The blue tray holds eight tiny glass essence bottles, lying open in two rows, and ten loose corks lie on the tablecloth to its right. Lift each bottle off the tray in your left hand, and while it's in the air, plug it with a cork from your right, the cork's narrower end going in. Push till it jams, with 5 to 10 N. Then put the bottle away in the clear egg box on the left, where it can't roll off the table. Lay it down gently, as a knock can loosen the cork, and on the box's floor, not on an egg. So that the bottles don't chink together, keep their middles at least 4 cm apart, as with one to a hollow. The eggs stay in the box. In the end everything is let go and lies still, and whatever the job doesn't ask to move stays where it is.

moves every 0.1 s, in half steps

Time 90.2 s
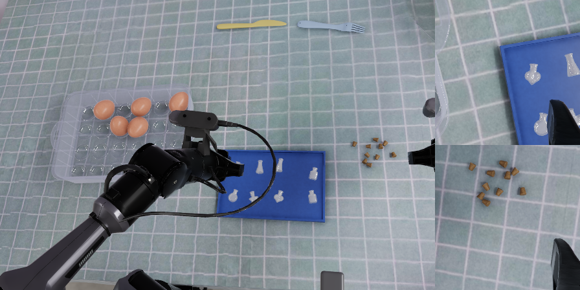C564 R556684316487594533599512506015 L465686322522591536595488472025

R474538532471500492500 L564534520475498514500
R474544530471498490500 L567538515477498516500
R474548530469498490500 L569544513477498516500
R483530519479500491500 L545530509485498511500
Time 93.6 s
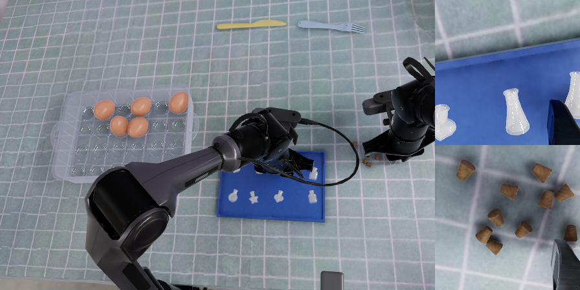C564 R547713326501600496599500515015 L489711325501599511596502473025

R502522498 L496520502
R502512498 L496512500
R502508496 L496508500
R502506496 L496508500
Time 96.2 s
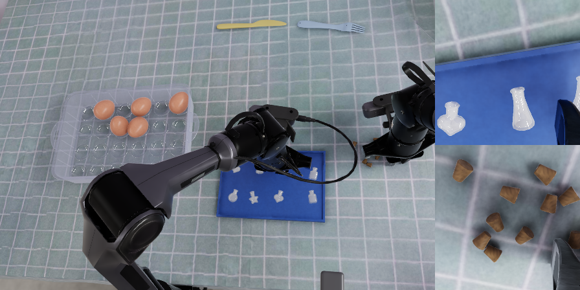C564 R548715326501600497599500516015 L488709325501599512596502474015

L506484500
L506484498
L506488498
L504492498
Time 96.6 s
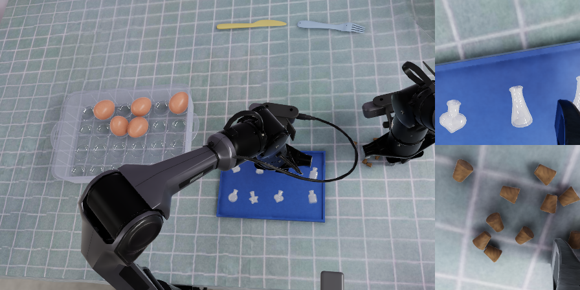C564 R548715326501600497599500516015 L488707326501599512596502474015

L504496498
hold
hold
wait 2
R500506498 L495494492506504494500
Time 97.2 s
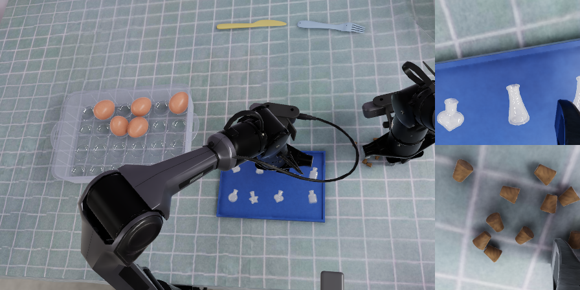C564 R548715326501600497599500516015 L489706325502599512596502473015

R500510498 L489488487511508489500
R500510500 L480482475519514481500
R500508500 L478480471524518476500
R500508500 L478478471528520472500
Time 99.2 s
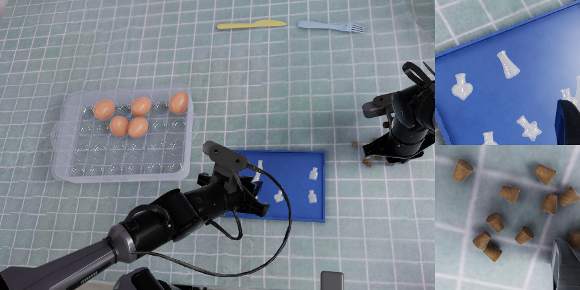C564 R548715326501600498599500516015 L479694312545578544583482447015

R500508500 L500504502
R500508500
R500508500
R500508500
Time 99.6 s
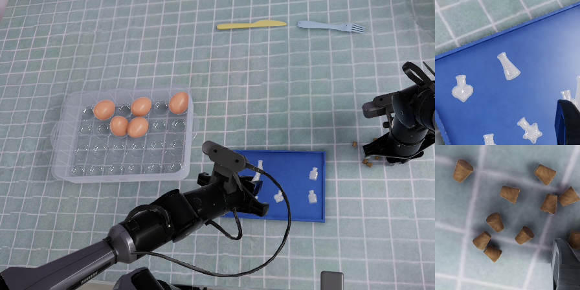C564 R548715326501600498599500516015 L479694312545577544583482447015

R500508500
R500508500
R500508500
R500508500
R500508500500500500495
R500508500500500500495
R500508498500500500495
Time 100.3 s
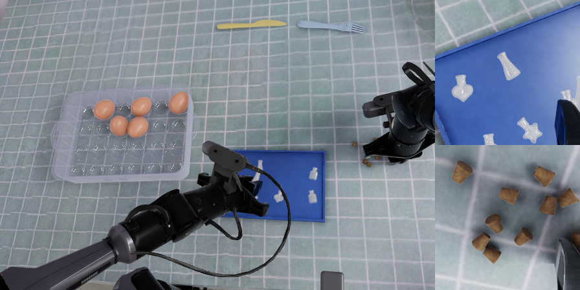C564 R548715326501600498599500516008 L479694312545577544583482447015

R500508498498500500495
R500508496498500500495
R500508496498500500495
R500508496498500500495
R500508496498502500507
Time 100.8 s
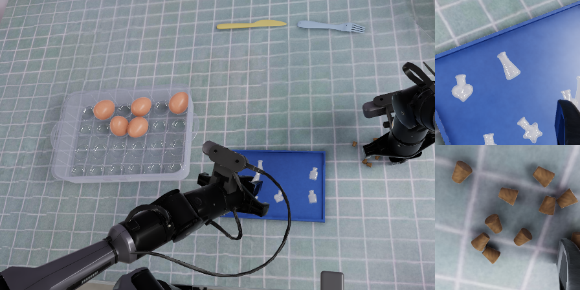C564 R548715327501600499599500517007 L479694312545578544583482447015

R500508496
R500494496
R498480496
R498462496
R498442498
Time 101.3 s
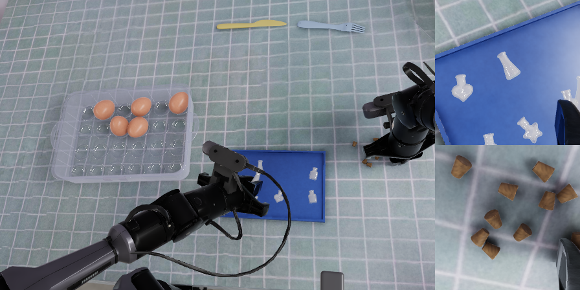C564 R548714325501600497599499517007 L479694312545578544583482447015

R496446502500454502500
R495458508502408502500
R493470511502372504500
R495474510502362502500
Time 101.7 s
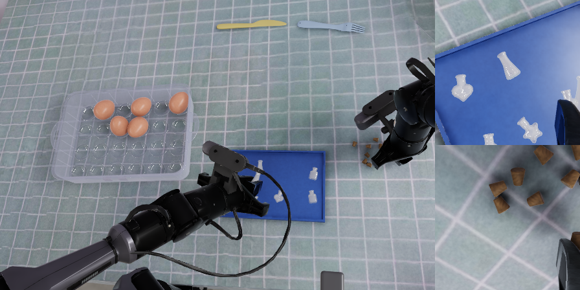C564 R548711325502600496579501562007 L479694312545578544583482447015

R493474511502358504500
R493476511502358504500
R489470513512396501500
R485466515522434502500
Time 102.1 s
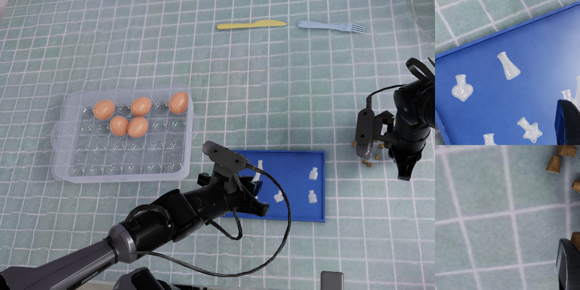C564 R548710325502600498519502598007 L479694312545578544583482447015

R481462517530460504500
R481464519536464503500
R481464519538464503500
R479462519538466503500
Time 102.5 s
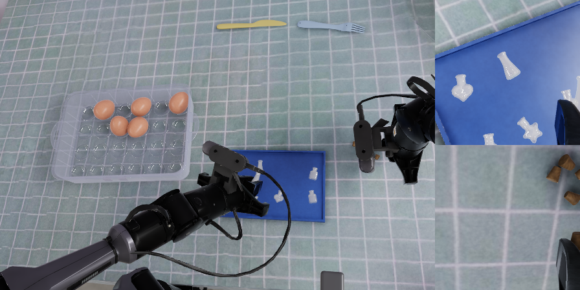C564 R545707326499599515499485599007 L479694312545578544583482447015

R479462521538466505500
R479460521538466505500
R477460522540466505500
R477458522540466505500
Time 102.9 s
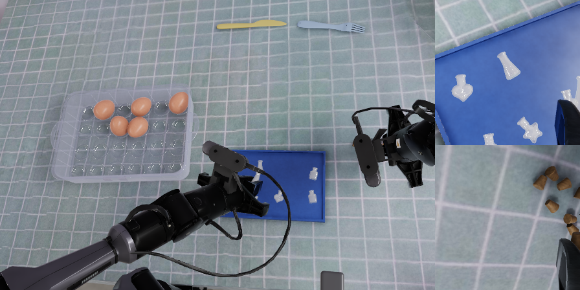C564 R543704328492594532480467592007 L479694312545578544583482447015

R475458522540466505500
R475456522540466505500
R473456522540466505500
R473454522540466505500
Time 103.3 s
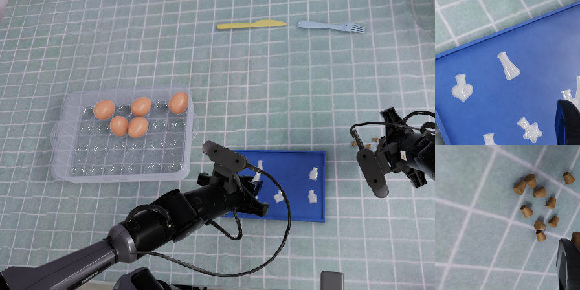C564 R540700330483586547464450579007 L479694312545578544583482447015

R471452520540466505500
R471452520541466507500
R473450520541468507500
R473450522541468507500
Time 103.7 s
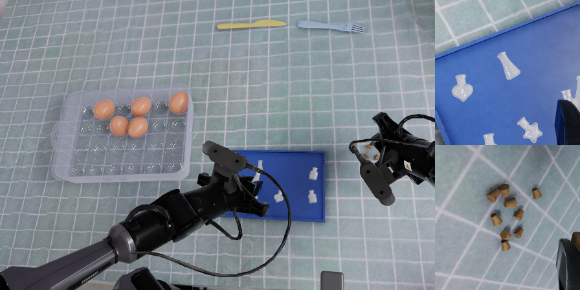C564 R536696331470576558452435559007 L479694312545578544583482447015

R476448524543470507500
R476446524543470507500
R476444524543470509500
R475444522543470509500
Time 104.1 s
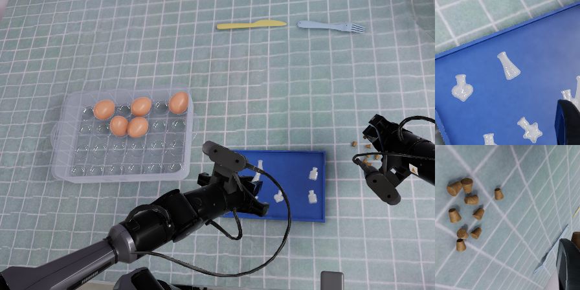C564 R532691333456561566446424534007 L479694312545578544583482447015

R473446520543470509500
R473452520541470509500
R475454520537474509500
R477456518535476512500
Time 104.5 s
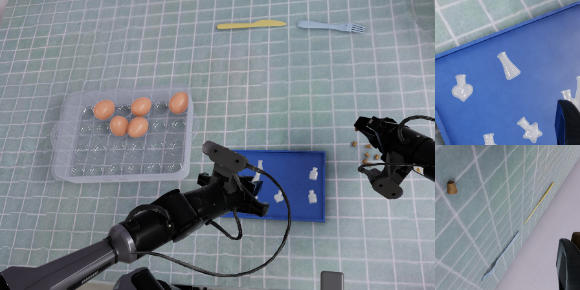C564 R527685335441545567446417508007 L479694312545578544583482447015

R487466515525484508500
R495476512514492505500
R501482510506498502500
R503486510
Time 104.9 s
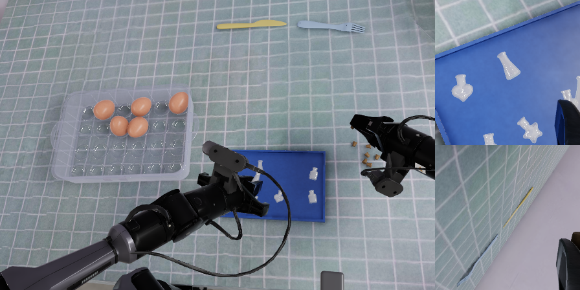C564 R526684335436539566447415499007 L479694312545578544583482447015

R503486510
R503486512
R503486512
R501486510
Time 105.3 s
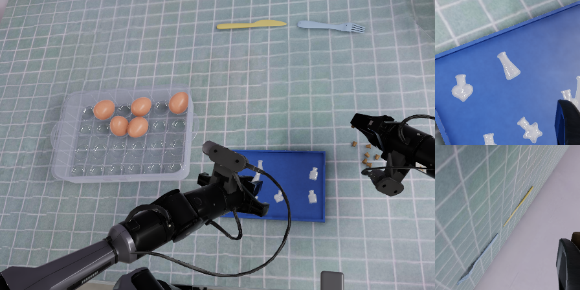C564 R526683336436539567447415499007 L479694312545578544583482447015

R501488508
R500492504
R500496502
hold
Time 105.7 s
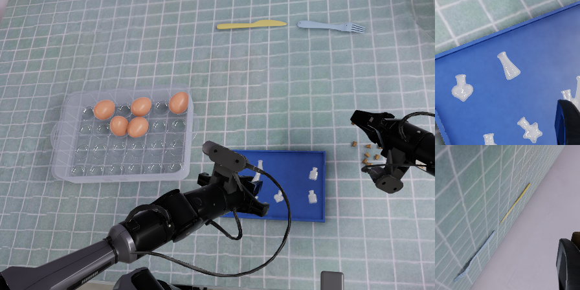C564 R526682336437538567448415499007 L479694312545578544583482447015

hold
hold
hold
R474502494500494502500 L500500502
R449506488498486504500 L500498504502498498500
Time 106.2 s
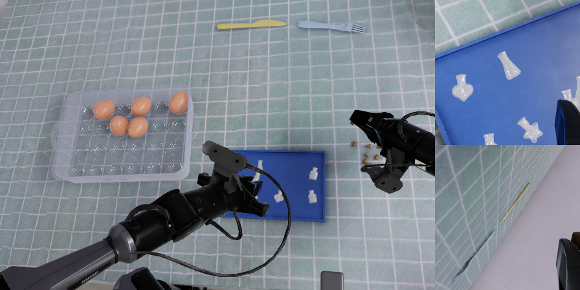C564 R525682336436538567448415498007 L479694312545578544583482447015

R427510483498480504500 L502498504
R416514480496478504500 L504496506
R414512480496478506500 L502496506
R414510480496478506500 L503496508
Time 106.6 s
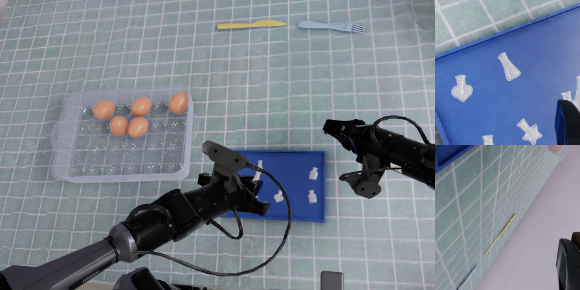C564 R512684333427538557449414493007 L479694312545577544584481448015

R412510480496478506500 L505494510
R414510478497478508500 L507492510
R422510479496482506500 L507488510
R434510481498484506500 L507488512
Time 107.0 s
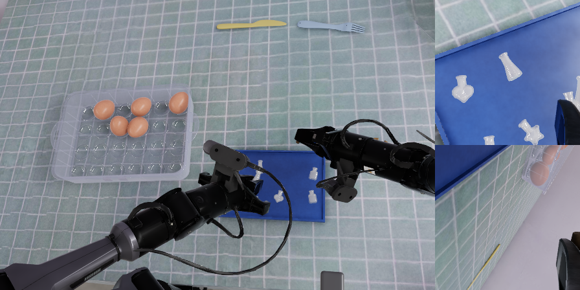C564 R499685330420537548453413488007 L479695313545578544584482448015

R445508484498486506500 L507488512
R455508487498490506500 L507488510
R465506490498492504500 L509486507
R469504490498494504500 L509488507
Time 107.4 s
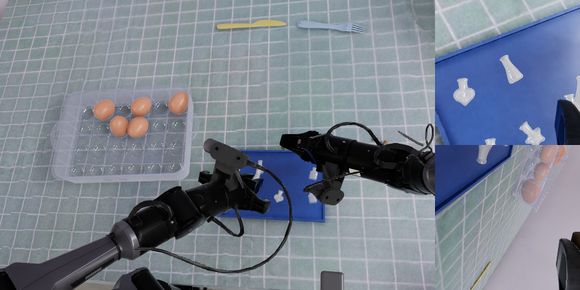C564 R492686329417536544454412486007 L479694313544578544584482448015

R473504492498494504500 L507488508
R475506492498494504500 L505490508
R477506492498496504500 L507488508
R475504490498496504500 L505492508
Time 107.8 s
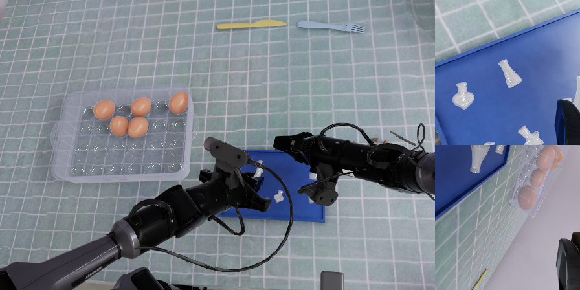C564 R489686328416535542455412485007 L480693314545577545583482448015

R475504490498494504500 L502494506
R481502493
R488502495
R492504495
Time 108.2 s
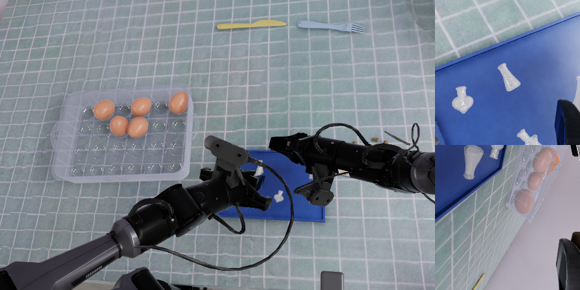C564 R488686328416535541456411485007 L480693314545577545583481448015

R491504493
R491504493
R494502494
R496500496
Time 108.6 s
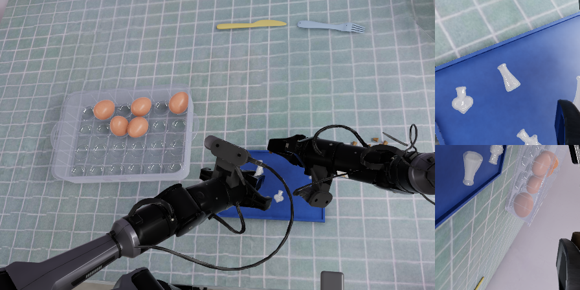C564 R487687327415534540457411485007 L480693314545577545583481448015

hold
hold
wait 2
L508500505498500502504
L515500509
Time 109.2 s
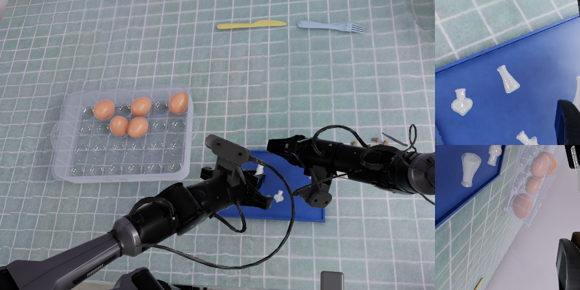C564 R486687327415534539457411485007 L481693315545577545583481448015

L517500511
L512502505
L510504503
L506502502
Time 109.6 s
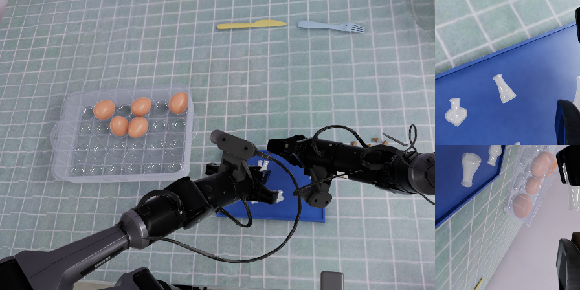C564 R486687327415534539457411485007 L483693317545578544584481449015

hold
L504498504
L505496508
L505496508
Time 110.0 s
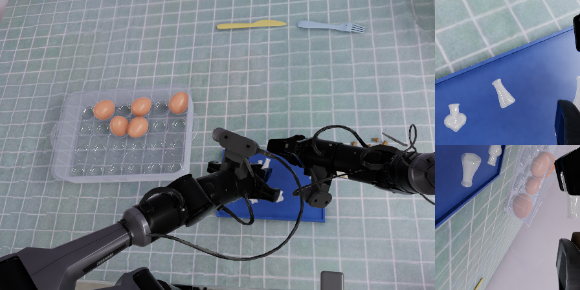C564 R486687327415534539457411485007 L484692318545577545584481449015

L505496508
L500498504
hold
L496502498
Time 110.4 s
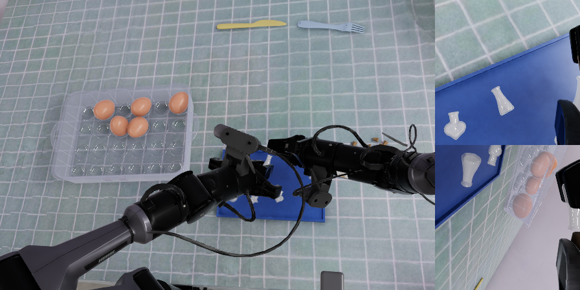C564 R486687327415534539457411485007 L485692319545577545583481448015

L496504498
L496504498
L498504498
L498504498
hold
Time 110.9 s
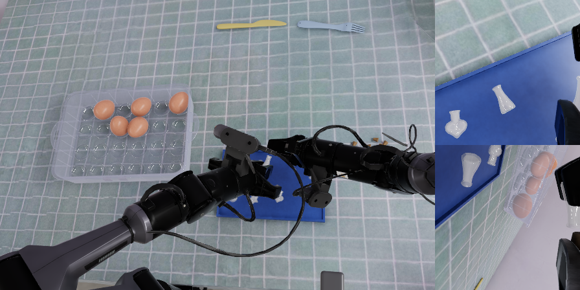C564 R486687327415534539457411485007 L484692319545578545584482448015

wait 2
L500498500
L502494502
L502494504
L504494504
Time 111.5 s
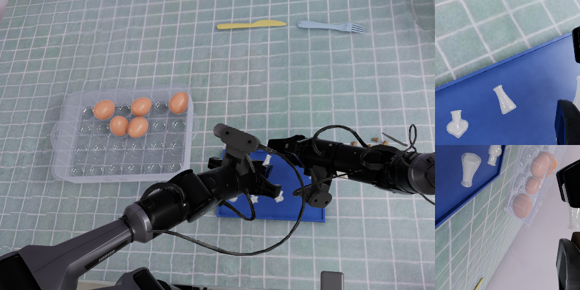C564 R486687327415534539457411485007 L484692319544578545584482448015

L504496504
L504496504
L504496506
L505496508
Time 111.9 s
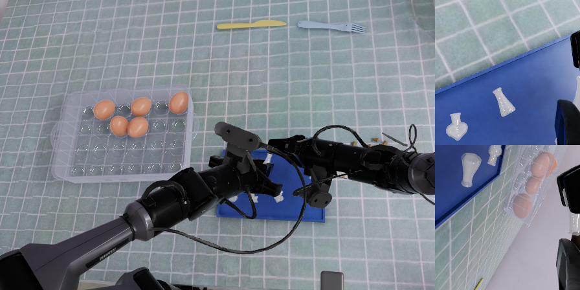C564 R486687327415534539457411485007 L485691319544578544584482448015

L505494510
L507492510
L507492508
L504494506
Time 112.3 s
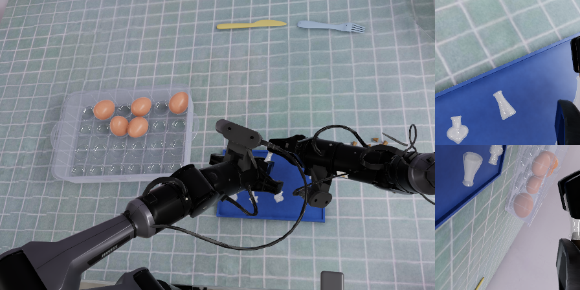C564 R487687327415534540457411485007 L485691320544578544584482448015

L504496504
L504496504
L504496504
L504496504
L502496504
L502496504
L502496504
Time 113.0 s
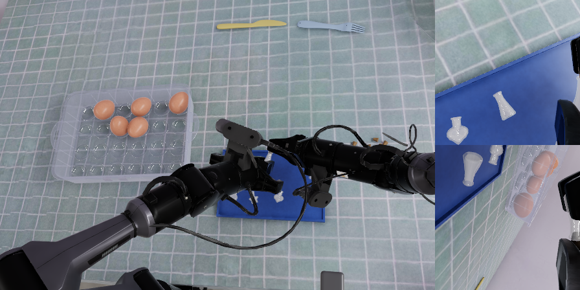C564 R487687327415534540457411485007 L485691320544578544584482448015

L502496502
hold
hold
hold
R500500500500500500514
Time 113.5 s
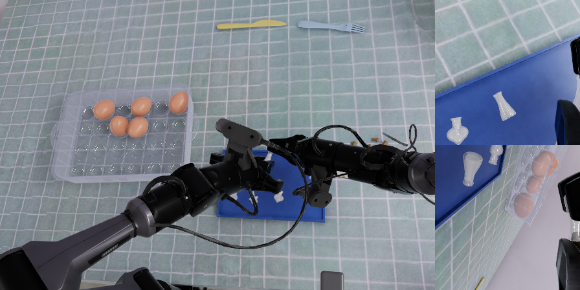C564 R487687327415534540457411485010 L485691320544578544584482448015

R500500500500500500513
R500502500500500500506
hold
R502502502 L496506496
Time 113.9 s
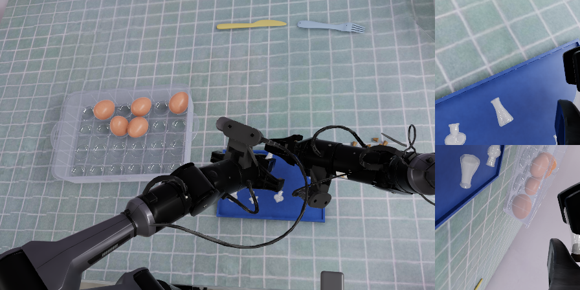C564 R486687327415534539458411485020 L486690321545577545583481448015

R502502502 L496506496
R509496513 L496506496
R516490525 L496506496
R512490527504502498500 L496506496
R510492525506502498500 L498504496
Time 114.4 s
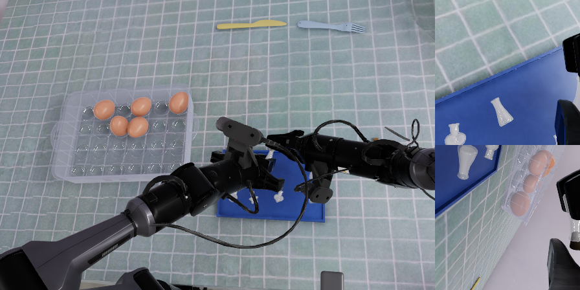C564 R487685329414533539458411483020 L486690321545577545583481448015

R508494524510504495500 L498504496
R508496524510504493500 L498504496
R509500519508504493495 L498504496
R509502515504504496495 L498504498
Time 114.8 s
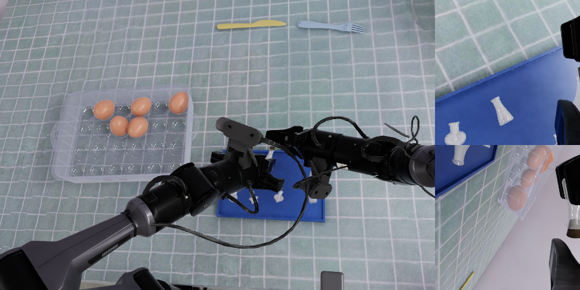C564 R487684331414533540457412480016 L486690321545577545584481449015

R509504513502504496494 L498504498
R509504513502504496495
R509504511502504496495
R509504511502504496495
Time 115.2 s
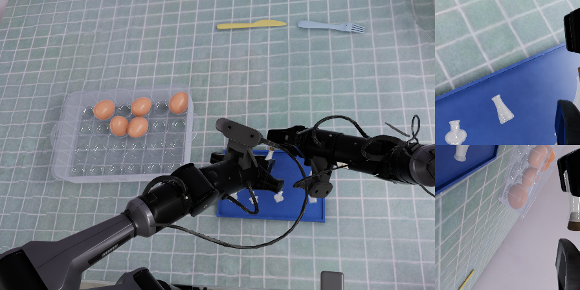C564 R487684331415533540456412479006 L486690321545578545584481449015

R507504510500504498495
R504502506
R502500504
hold
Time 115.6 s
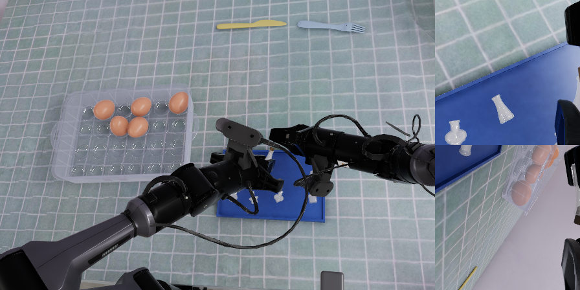C564 R488685332415534542455413480000 L486690321545578544584481449015

hold
R495504492
R491508485
R490510479
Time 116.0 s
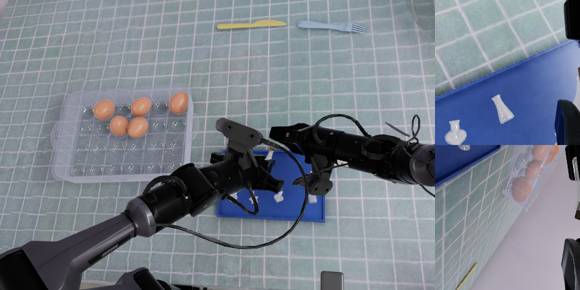C564 R487684333416533543455413480000 L486690321545578544584481449015

R488514473 L502498502
R490518471 L502498504
R490516473 L502496506
R492516474 L505496508
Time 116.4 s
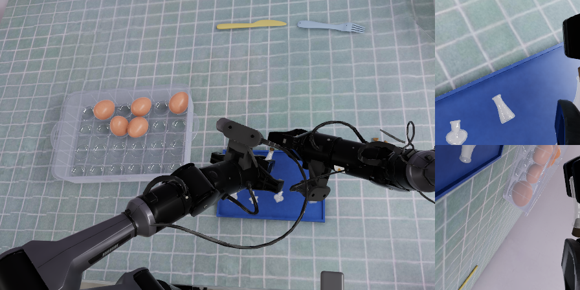C564 R486686331416533544455413480000 L485691321544578544583482448015

R490514475 L505492510
R490512475 L507490512
R490510477 L507488512
R493510480 L507490510
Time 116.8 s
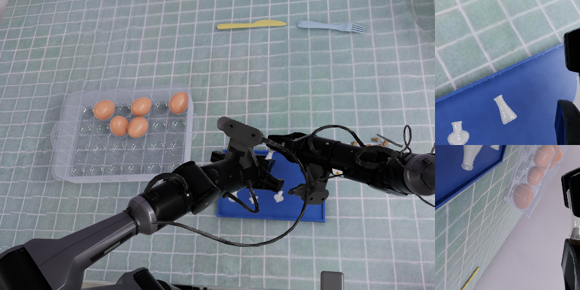C564 R486686330417534544454413480000 L486691321544579544583483448015

R494508478 L507490510
R494508478 L507488508
R492508478 L507488510
R493506480 L507488510
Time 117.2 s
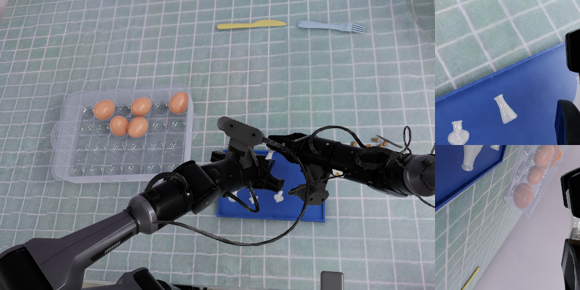C564 R486687330417533545455413481000 L486691321543579543584483448015

R493506480 L507488508
R493506482 L507488508
R493506484 L507490508
R493506484 L507490508504500496500
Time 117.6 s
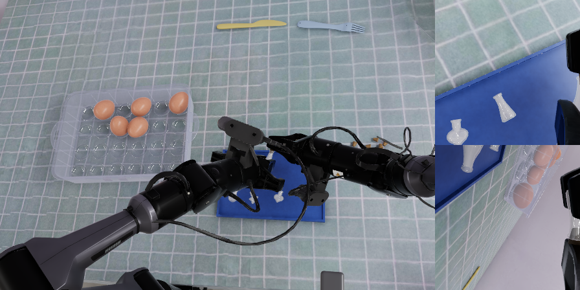C564 R486687329417533545455413481000 L486691321543580543584482448015

R495506486 L507490508504500496500
R495504486 L507490508504500496500
R495504488 L507490508504500496500
R495504488 L505490508504500496500
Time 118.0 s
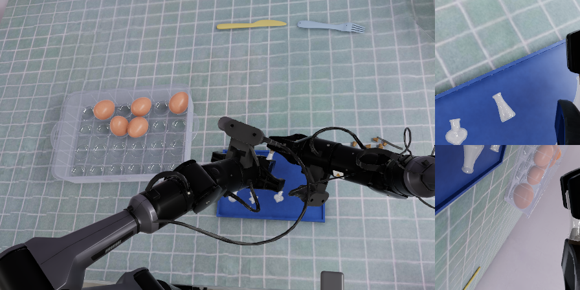C564 R486687329417533545455412481000 L486691321543580542584482448015

R493504488 L505490508504500496500
R493504490 L505490508
R493504490 L505490508504500496500
R495502490 L505490508506500496500
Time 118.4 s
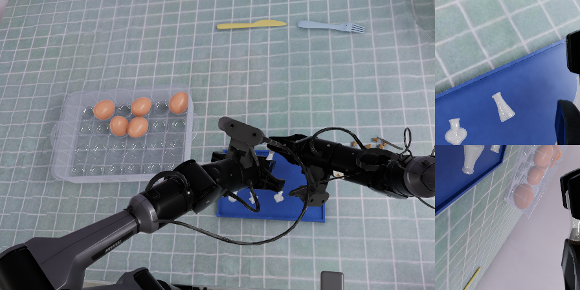C564 R486687329417533545455412481000 L486691321543580542584482448015

R495502490 L505490508506500496500
R495504490 L505490508504500496500
R495502490 L504490506
R495502490 L504490506
R495502490 L505490508
